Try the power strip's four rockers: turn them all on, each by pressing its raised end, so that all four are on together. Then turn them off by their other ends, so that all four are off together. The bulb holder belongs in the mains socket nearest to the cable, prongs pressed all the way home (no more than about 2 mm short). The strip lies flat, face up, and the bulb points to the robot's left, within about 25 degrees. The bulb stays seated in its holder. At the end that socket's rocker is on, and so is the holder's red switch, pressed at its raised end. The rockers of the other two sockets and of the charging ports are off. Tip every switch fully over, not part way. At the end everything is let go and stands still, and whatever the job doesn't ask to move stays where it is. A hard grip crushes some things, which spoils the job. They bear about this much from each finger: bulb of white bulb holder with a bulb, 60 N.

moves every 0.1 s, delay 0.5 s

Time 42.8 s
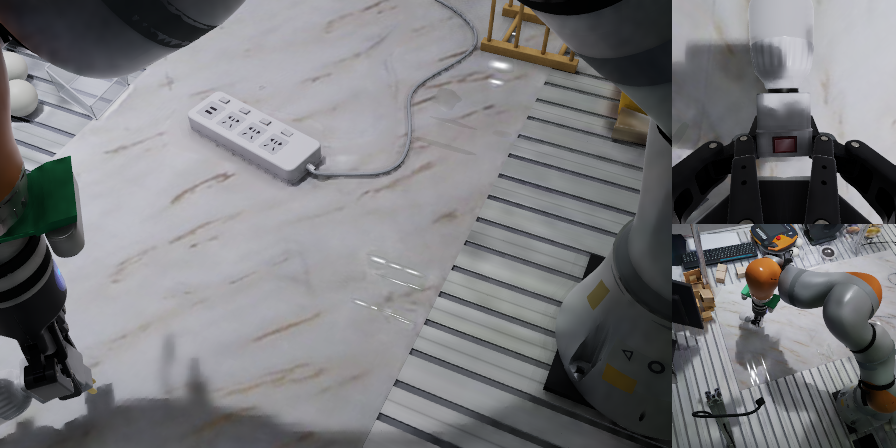C548 R427668350500600499530499405042e515530357

R511501556496494501490e506497532
R515501559495494501490e508496534
R518500562495494502490e511496536
R521500564495494503490e513495537
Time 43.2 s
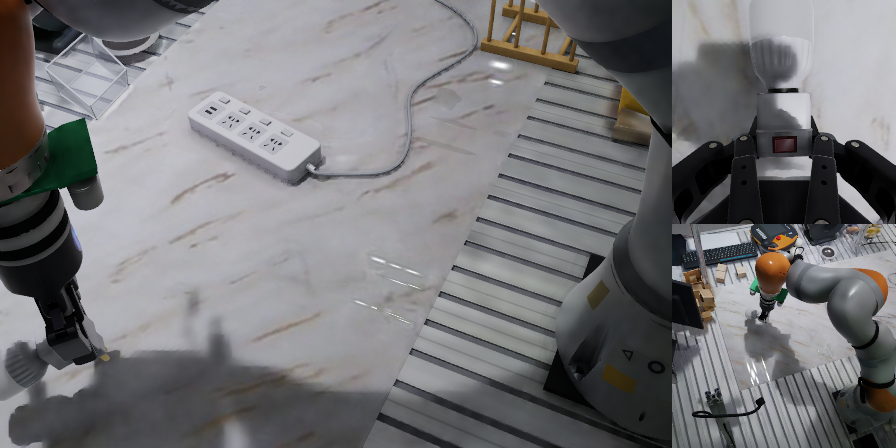C548 R429668362501600496537496407042e516529364

R524499563495494503490e516495536
R527499563495494504490e518495536
R530499561496493505490e520495534
R532499559496494505490e522495532
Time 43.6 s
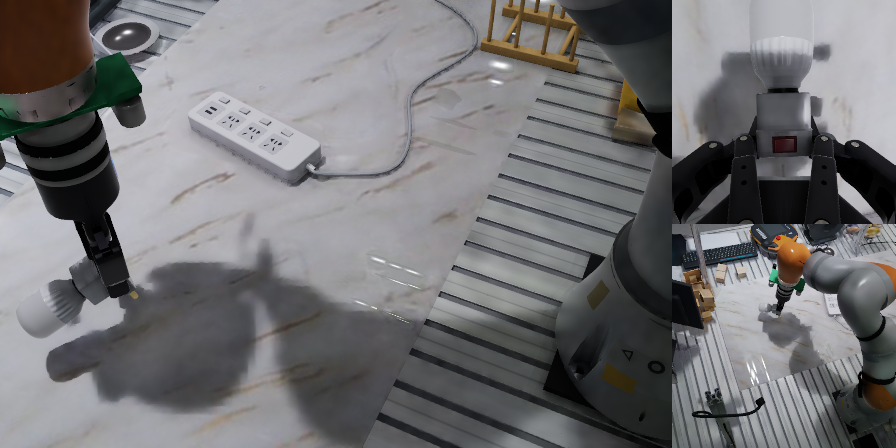C548 R434669384500600490548491413042e518528376

R532498555496494506490e523495530
R534499552497494506490e524495528
R534499548498495506490e525495525
R532498543499496507490e524495522
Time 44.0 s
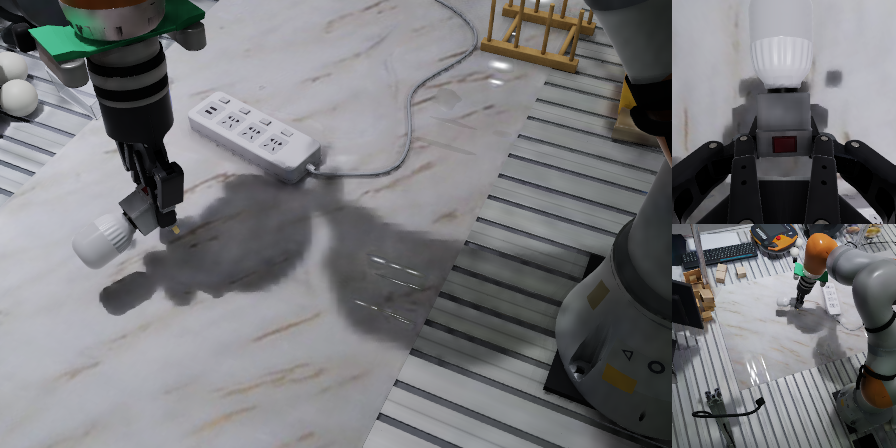C548 R443668409497599483560489421042e524526390

R530498538499496506490e523496518
R528497532499497505490e520497516
R524498526499497505490e518497513
R520499520500498504490e515497509
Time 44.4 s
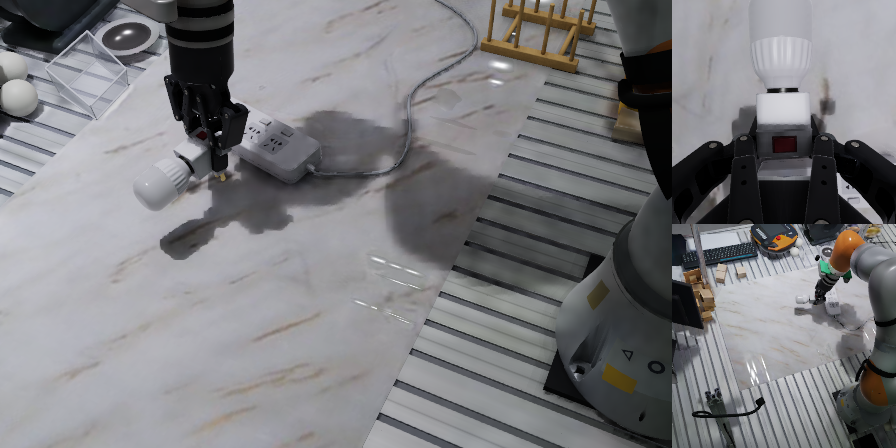C548 R456668430491597478570491430042e533525401

R514499515500499503490e511498506
R508499507e507499504
R504500502e503499502
R500500499
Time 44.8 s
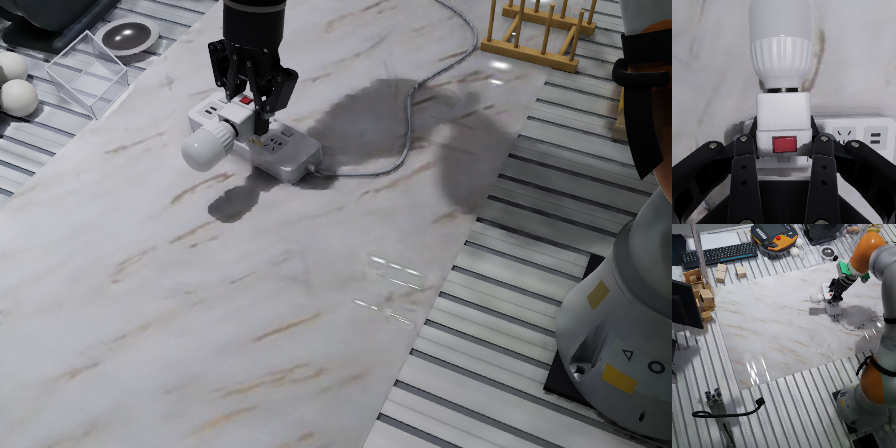C548 R468667444484596477576497435042e541523408

hold
hold
hold
R499502499
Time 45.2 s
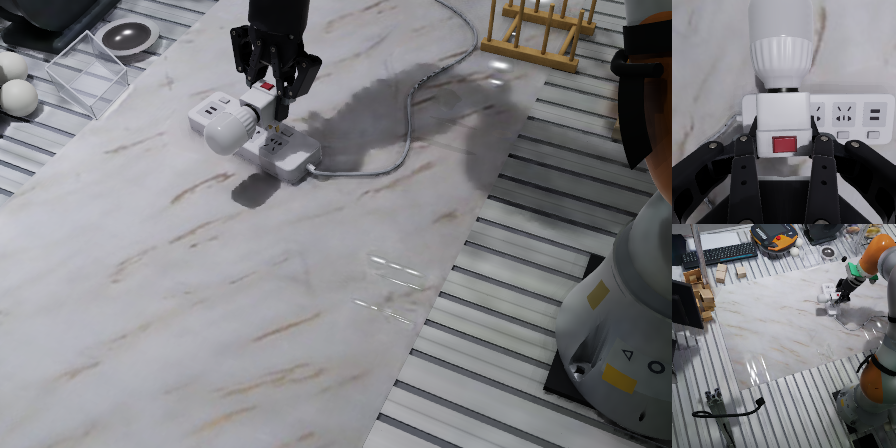C548 R473667450481595476577500437042e544523411

R499504499
R500506499
R500506499
R500506498
R500505498
R501504498
R500504499
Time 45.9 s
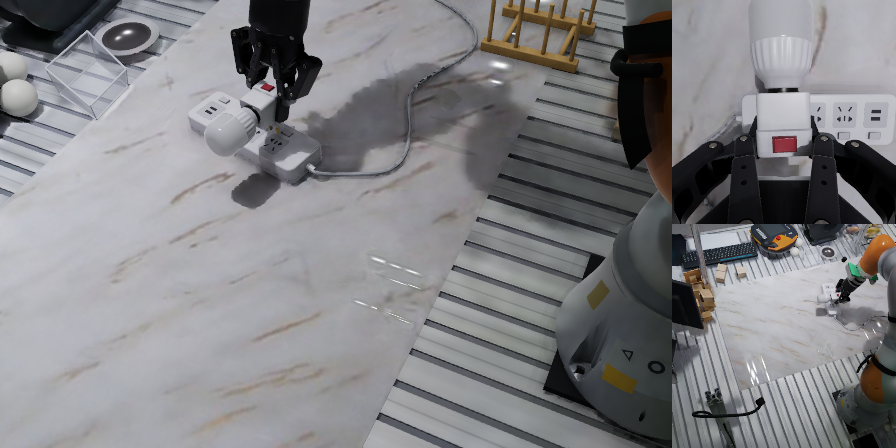C548 R473668450481595476578500437042e544523411

R500504499
R500504499
R500504499
R500504499
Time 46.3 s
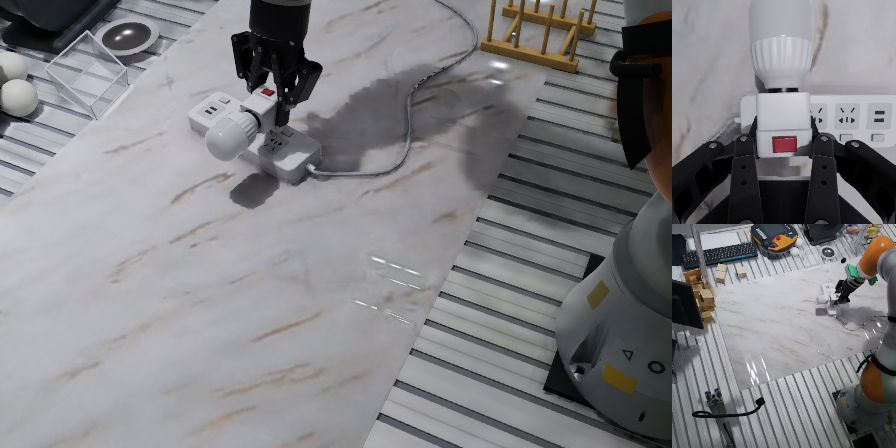C548 R473670450481595476577500437042e544523411

R500504499
R500503499
R501503499
R501504499
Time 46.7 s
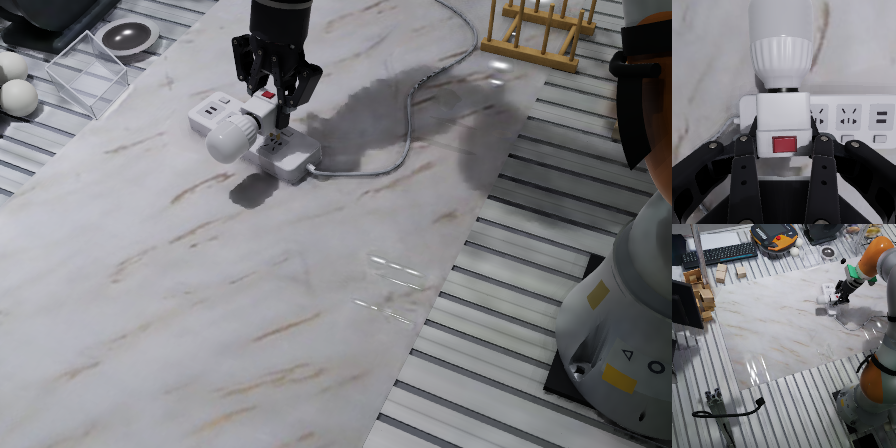C548 R473671449481595476578500437042e544524412

R500504499
R500504499
R500503500
R500502500
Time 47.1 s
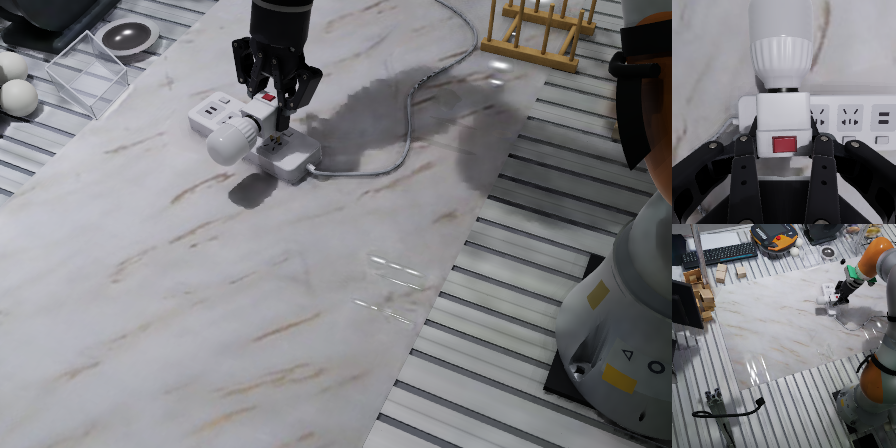C548 R472672449481595476578500437042e543524412

hold
hold
hold
hold
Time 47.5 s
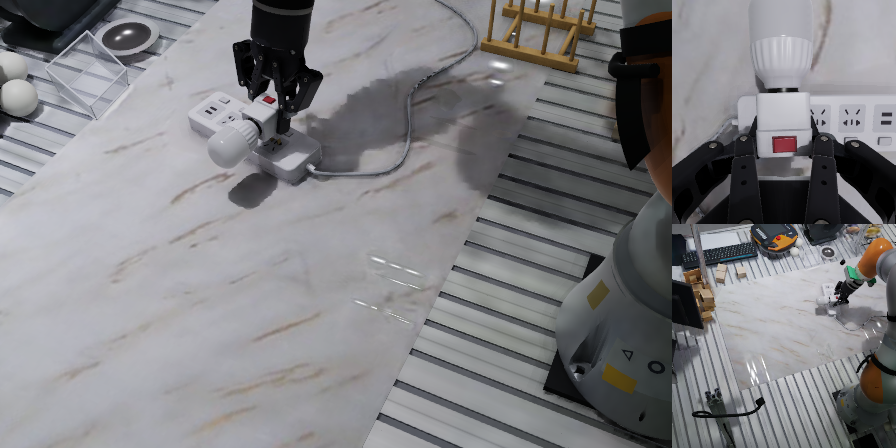C548 R473673449481595476578500437042e543525413

R500502500
R500503499
R500504499
R501503499
R501503499
R500503500
R500503499
R500503499
